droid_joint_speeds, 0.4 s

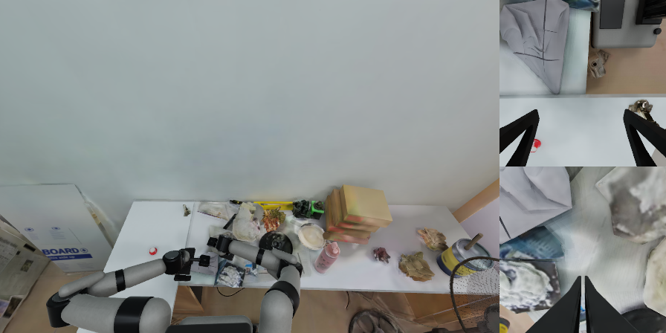R joints -40 19 -65 -102 10 85 -26, 401 -9 71, 11 0 -99, 94 -33 10, 4. L joints -53 72 -75 -142 -7 59 -58, 295 174 162, -3 -1 -100, -100 1 3, 89. Camera -54 -70 1204, 69 -4 -72, -3 -100 3

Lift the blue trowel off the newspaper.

[0.00, -0.05, 0.00, 0.10, 0.00, -0.04, 0.00, 0.96, 0.00, 0.00, 0.00, 0.00, 0.00, 0.00, 0.00, 0.01]
